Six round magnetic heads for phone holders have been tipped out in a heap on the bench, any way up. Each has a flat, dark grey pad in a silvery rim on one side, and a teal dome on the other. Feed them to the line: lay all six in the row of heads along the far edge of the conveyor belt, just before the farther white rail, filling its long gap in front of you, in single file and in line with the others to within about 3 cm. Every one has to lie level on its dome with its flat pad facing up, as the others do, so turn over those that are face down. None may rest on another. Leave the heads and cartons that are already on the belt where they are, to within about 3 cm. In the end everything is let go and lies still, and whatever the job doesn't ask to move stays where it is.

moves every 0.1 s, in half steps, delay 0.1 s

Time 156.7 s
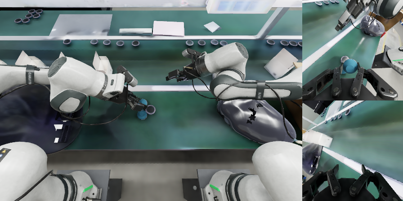C563 R527661357437576517577558525084e647570274 L493646314565576506552461424053e357556258

R461434427432566540500 L505442515446464435490e433676420
R461434427430564541500 L505442515446464435490
R463434429429564543500 L505442515447466436490
R461432430428560544500 L506446511452470440490
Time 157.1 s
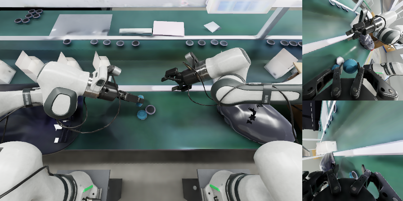C563 R520655346429570511568572483084e649569271 L491641316580559504552433448053e348571248

R459430430426558546500 L505448510456474445490
R457430435426556549500 L506454508463478451490e493594446
R456432436428556553500 L506458508471482458490e498570459
R457436443432554551500 L507466507479488469490
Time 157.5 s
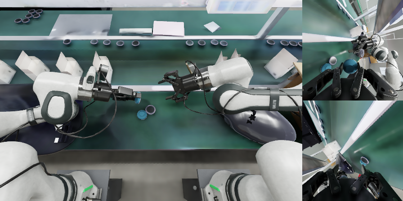C563 R512647331418556505541565436084e652571266 L489635317592538507538410478053e345587237

R459438447433552550500 L507474507488490478490
R455440460446544542500 L509480508495494485490
R450442472456538535500 L509482508498498487490
R442448486470528526500 L507484507500498489490
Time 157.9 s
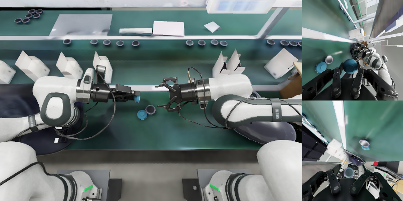C563 R504641320409540508513546412084e654576264 L489633317595531509532406486053e344590234

R431454495479522516500 L507486507501500490490e502502507
R428462506488516510500 L507486507501500490490e500498508
R431470509493512504500 L506490506504500493490
R445478514497510500500 L506492503
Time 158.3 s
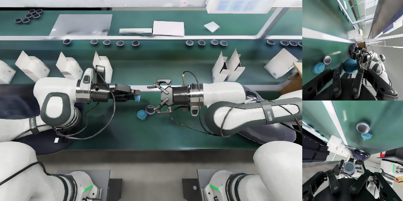C563 R494635316406532511502537407084e649576273 L489632318596527509528405488053e344590234

R460478522500508497500 L506496503
R475480529500508497500 L504498501
R487480531501510499500 L503500503
R497482533500510500500 Le500482514
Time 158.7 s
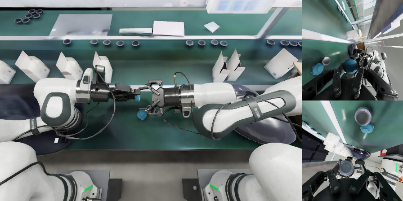C563 R486634314406533510503536407084e641572283 L490631318596526510527405486053e344591234

R502482530500510500500 Le500482514
R504482528500510500500 L501504501
R504482528500508500500 L499508499
R502482527499508501500 L496510499
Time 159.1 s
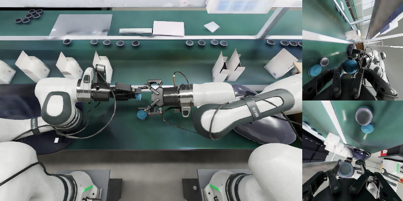C563 R486634315406533511502536407084e640571284 L491630318597524510526404486053e345590235

R502482527499508501500 L493510499
R502486524500508500500 L493508499
R502490516 L496506499
R499496507
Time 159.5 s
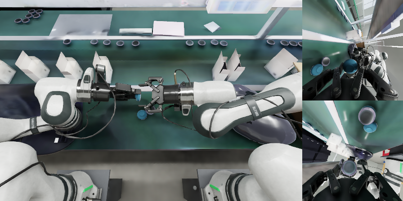C563 R486632318407533514499536407084e639569284 L490631318596526509527405486053e345589236

hold
hold
L504496498
L503496500
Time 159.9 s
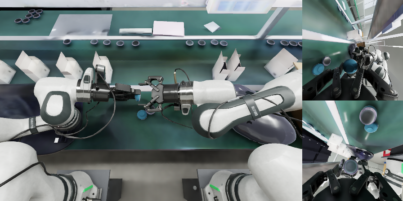C563 R486632318407534514499536407084e638567285 L490632318596527509528405486053e344588236

L501496499
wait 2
R501500496500500503460e508514497
R501502493500500503460e506512497
R501502493500500503460
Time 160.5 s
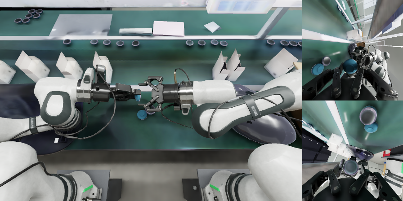C563 R486632318407534514499536407077e638567285 L490632318596527509528405486053e345588236

R501502493500500503460
R501502493500500503460
R501500496500500503460 L501500496
R501500496500500503460 L501500496
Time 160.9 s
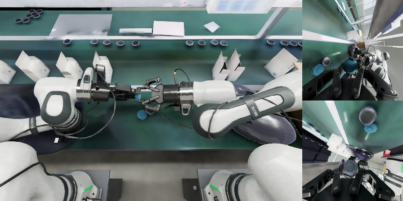C563 R486632318407534514499536407053e638567285 L490631318596527510528405486053e345588236

R501500496500500503460
R501500496500500503460
R501500496
R501500496
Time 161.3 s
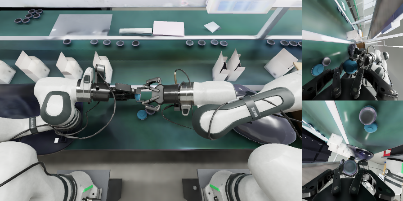C563 R486632318407533515498536407053e638568285 L490631318596527510528405485053e345588236

hold
L501498499499500499517
L501498499499500499517
L501498499499500499517
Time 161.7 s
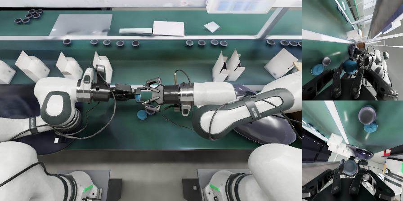C563 R486632317407532515498536407053e638569285 L490632318596527510528405486056e345588236

L500498500499500499511
R511502503 L497500503
R523506505 L496500504e500492503
R544514506503498497490 L496500504e500490503
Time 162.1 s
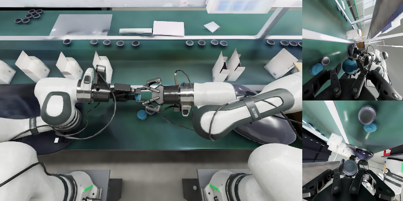C563 R486632317406532515498536407053e639569285 L490631317596526509527405486070e345588236

R560520507503496497490 L496502504
R561524520518488490490 L496502504
R555526533533480482490 L496502504
R544532550552468472490 L496502504
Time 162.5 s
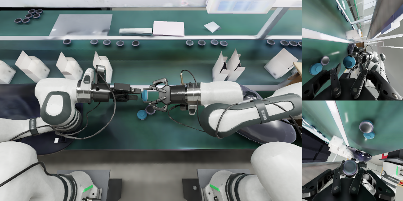C563 R494635319407535514502541409053e646572277 L490631318596525509526404487069e344588236

R533538567566460463490 L497504503
R528540581574456457490 L499506501
R526540588579454454490 L497506500
R529542588579454451490 L500510497500506506500
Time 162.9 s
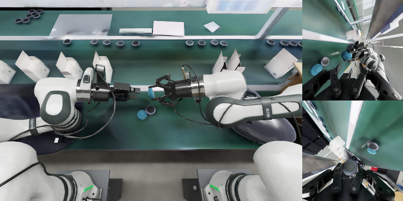C563 R501640326411545510526566430053e649572272 L490631318596525509526404486069e344587236

R529546588582454448490 L500514494500512508500e502474521
R529546588581452447490 L501524490500524514500e505466538
R529544588581448447490 L502532486502536518500
R529542591579444446490 L507540484502544524500
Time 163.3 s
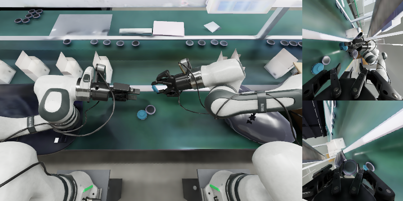C563 R506647337419558512552579469053e646568275 L489632317596528504528405484069e345585237

R531540595578442447490 L508544486502550527500
R532538597575438450490 L510548487502552527500
R531536598572436450490e464488538 L510550487502552527500
R531532598568434452490 L507550490504552528500e541448611
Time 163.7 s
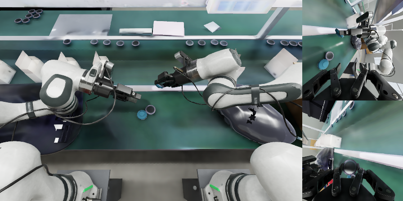C563 R511655348430570514572567517053e642565279 L490636313591538482534409475069e347581247

R525530598567432453490 L504548490506550528500e547444608
R521528603564434456490 L500548492512548531500
R518526606564438459490 L497548494514546532500
R522524620557454463490 L493548496518542533500
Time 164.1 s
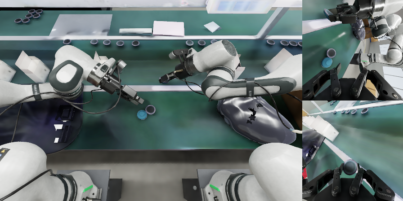C563 R518661359442580518571537560053e639565283 L491641311579549463536414463069e352575260

R526524629550470468490 L490552499522540535500
R532518649540496475490 L487554502528538537500
R534510665533516482490 L484554502532536539500
R535500684527540495490 L483552506536534540500
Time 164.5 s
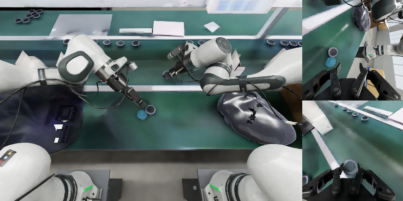C563 R524666375452583530565511575053e634567288 L493645309563563455538424448069e359567270

R533492697521556504490 L480552509539534540500
R532486704517560508490 L478550512542532540500
R530484710514560508490 L479548513542530540500
R527482704510552507490 L479546510543528538500
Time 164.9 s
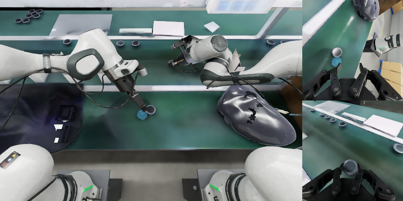C563 R534668400464580548582503557053e628570294 L493649309546579459538441428069e367557276

R525484700509546503490 L481546512545526540500
R520484685507536501490 L483544512546524538500
R517486671503528500490 L486542515545524537500
R511486651503522500490 L489540514546524536500
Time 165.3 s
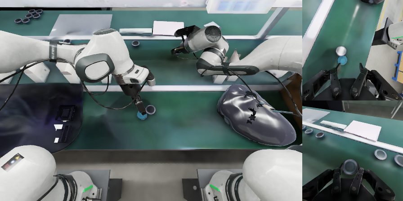C563 R542669425476579557593501538053e620577301 L492654309526592471532463413069e376547278

R506484636501516499490 L489538517548524534500
R500482613501512499490 L491534519545520531500
R495480598501510501490 L489530517540518527500
R488478577501508501490 L491524519533512520500e565450495
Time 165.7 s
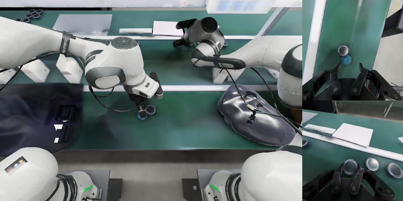C563 R547670441482579558595499530053e611584305 L491658309508599487523486404069e387537280

R486476561501506501490e437516520 L491520519526506513500
R480476544 L493516516517502508500
R480472533 L495514514511498503500
R478470526 L497514511508496500500
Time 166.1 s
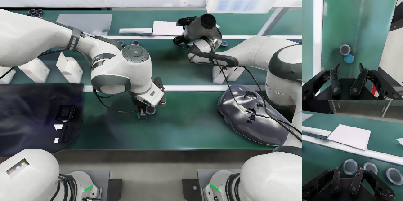C563 R548671447484580558596500528053e606588307 L490659310499600497517497402069e393532279

R478470523 L499512510507496498500
R478472520 L500512508506496497500
R476472519 L500512506
R478474518 L500510503
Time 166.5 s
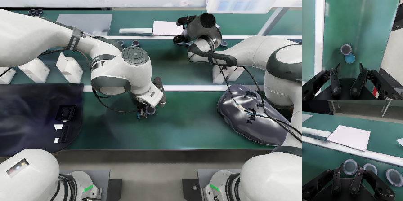C563 R548670448484579558596500527053e604588308 L490659311500600500518500402069e394531279

R486480512 L500506503
R496486507
R504494501
R508498497
